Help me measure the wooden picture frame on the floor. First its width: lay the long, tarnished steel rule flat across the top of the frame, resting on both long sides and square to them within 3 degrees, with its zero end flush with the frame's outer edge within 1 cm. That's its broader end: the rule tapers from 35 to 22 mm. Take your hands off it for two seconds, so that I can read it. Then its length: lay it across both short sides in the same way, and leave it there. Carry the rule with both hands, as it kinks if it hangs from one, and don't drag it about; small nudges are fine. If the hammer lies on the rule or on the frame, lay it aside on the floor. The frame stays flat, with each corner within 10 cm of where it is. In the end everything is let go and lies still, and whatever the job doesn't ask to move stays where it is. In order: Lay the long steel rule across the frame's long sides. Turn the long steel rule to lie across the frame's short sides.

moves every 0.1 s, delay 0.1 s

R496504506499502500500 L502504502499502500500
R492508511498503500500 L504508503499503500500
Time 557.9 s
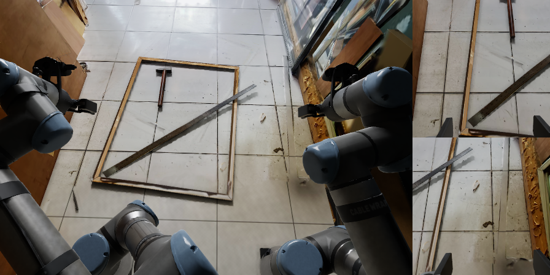C557 R586655369501588548600499499088 L405657373503589545600497498087

R484516523497507500500 L507515506497506500500
R477523534495509500500 L510522509496509501500
R467532548494514501500 L515531512494512501500
R459540559492517501500 L518538515493515501500
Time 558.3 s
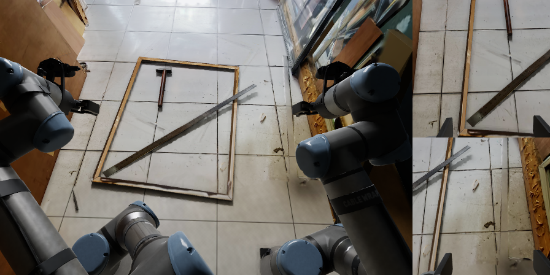C557 R582660375504590544600499493088 L407661374505590543600497493087

R453546568491520502500 L523547518491519502500
R448550574490521502500 L526554521490522502500
R446553577489522502500 L529560523488524503500
R444555579489523503500 L531564525488526504500
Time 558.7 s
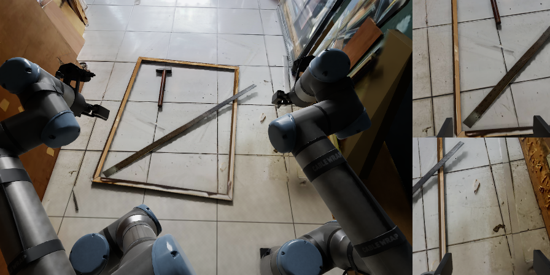C557 R571671391509593536597500477088 L412673379510593535597498477087

R444555580489523503500 L532567526488527505500
R443556581490523504500 L532568526488527506500
R443556581490523505500 L533569526488527507500
R442557581490523505500 L533569526489527507500
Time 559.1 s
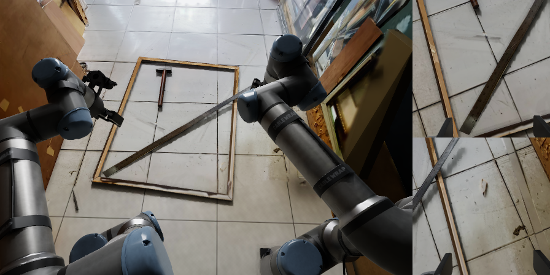C557 R558684411512596525591499459088 L420688385513597523590498456087

R442557581490523506500 L532568526489527508500
R442557580490523506500 L532567525490527508500
R443558580490524507500 L530564524491525508500
R443558580491524507500 L528562522492524508500
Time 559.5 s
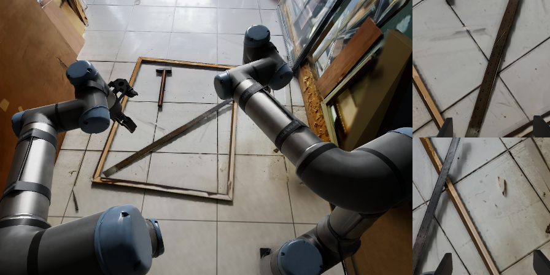C557 R545697430511598515582500442088 L428705391510599511578499437087

R446557578492523507500 L524557520493521507500
R448556575492522507500 L521552517494519507500
R454554566493519507500 L518546514495516506500
R459552558494517506500 L515541512496513505500
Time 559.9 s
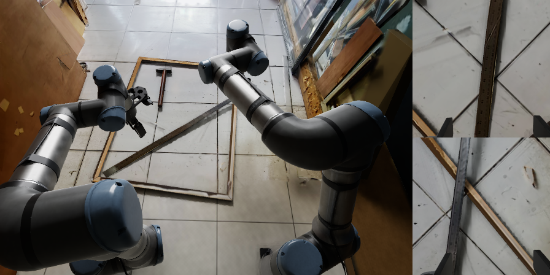C557 R532710449507600506569500428088 L433718396505600504566500425087

R468548546496513505500 L511535510497510504500
R476544535497510504500 L508530507498507503500
R484536523498507503500 L505523504499504502500
R491529514499504502500 L503518502
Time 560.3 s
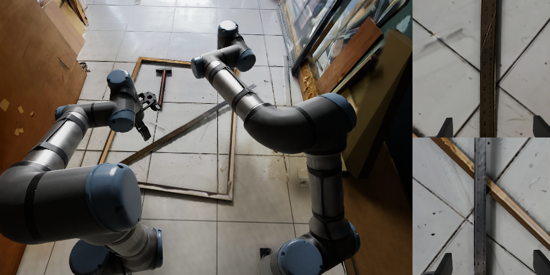C557 R525722460503600502561500421088 L436726398503600502560500420087

R495520508 L501512501
R498512505 L501507501
R499507503 L500504500
R499504502 L500502500
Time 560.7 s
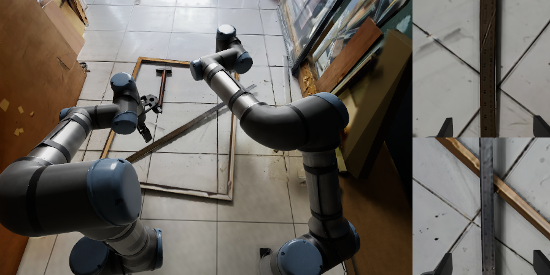C557 R523726461502600502560500420088 L436729398502600502560500420087

R500502501
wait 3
R500507501 L500508500
R500514501 L500515500
R501530501500500500486 L501530500500500500485
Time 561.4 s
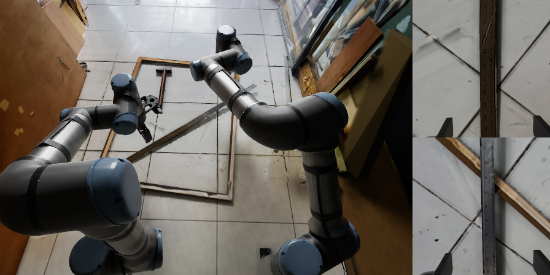C557 R523727462502600502560500420088 L436730398502600502559500420087

R502544500499500500486 L501543500500500500485
R502555500499500500478 L501554500500500500477
R502562499499500500478 L501561500500500500477
R502559499500500500489 L501558500500500500489
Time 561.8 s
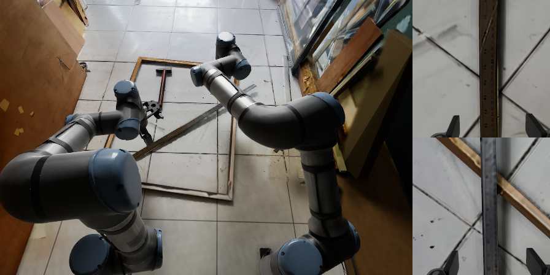C557 R524738462502600502559500420074 L436741398502600502559500419072

R501554499500500500491 L501553500500500500491
R501543499 L500542500
R501534499 L500533500
R501524499 L500524500
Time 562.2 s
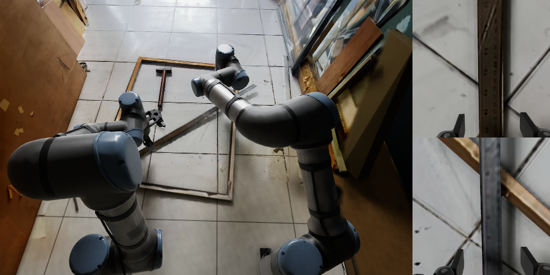C557 R524750462502600502559500419065 L437753398502600502559500419063

R501517499 L500516500
R501511499 L500510500
R501507499 L500505500
R500504499 L500503500
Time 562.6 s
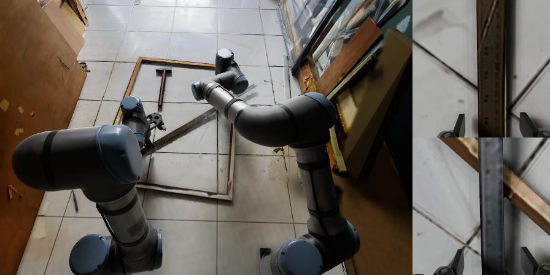C557 R524754462502600502559500419065 L437756398502600502559500419063

R500502499
hold
hold
hold
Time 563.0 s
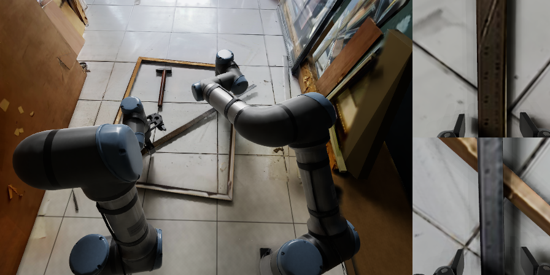C557 R524754462502600502559500419065 L437757398502600502559500419063

hold
R500499500500500500460 L500499500500500500460
R500499500500500500460 L500499500500500500460
R500499500500500500460 L500499500500500500460
hold
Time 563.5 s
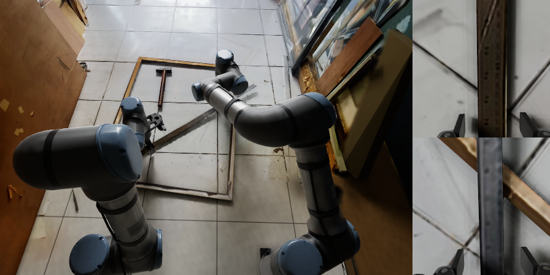C557 R524755462502600501559500419051 L437757398502600502559500419048

R500499500500500500460 L500500500500500500460
R500499500500500500464 L500499500500500500466
R500499500500500500475 L500500500500500500468
R500499500500500500475 L500500500500500500468
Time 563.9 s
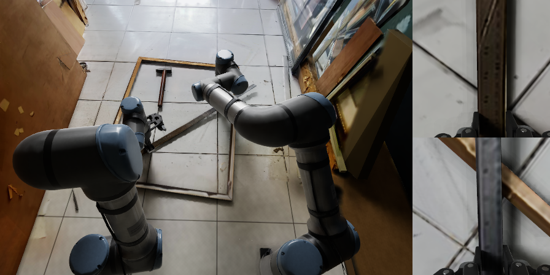C557 R524755462502600501559500419026 L437757398502600501559500419032

R500499500500500500475 L500500500500500500468
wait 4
R500498501 L500498501
R500497501 L500497501
R500497501 L500497500
R500498500 L500497500
hold
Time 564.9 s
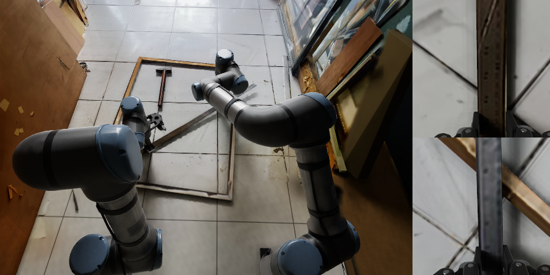C557 R524754462502600501559500420026 L437756398502600502559500419032

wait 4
R501500501 L502499500
R502499501 L503499500
R502496501 L503496500
R502494501 L503494500
R501485501 L502485500
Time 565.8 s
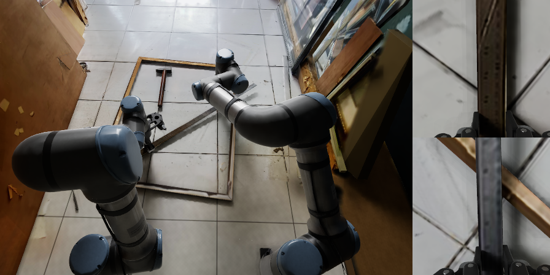C557 R524753462502600501559500420026 L437755398502600501559500419032

R501476501 L502477500
R501463501 L501463501
R502452500 L501452501
R517454486500509500490 L499454513500509500490
